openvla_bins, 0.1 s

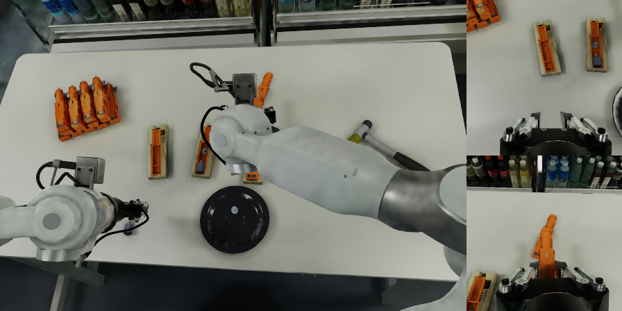R 54 -100 930, 14 -23 96, 99 -2 -15, 26. L -202 110 873, 16 7 98, 99 4 -16, 33. Camera 872, -13 -43 -90

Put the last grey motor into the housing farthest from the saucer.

112 145 128 128 132 133 33 120 138 130 127 127 128 95
